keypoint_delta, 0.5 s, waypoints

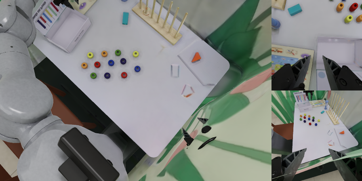R 195 711 6, -33 77 55, 85 -1 53, 63. L -288 859 558, 18 98 -11, -52 0 -85, 34. Camera 958, 0 98 18, 100 0 0

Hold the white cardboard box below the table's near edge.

R500501500503499501495500496 L509520493503501512490501491
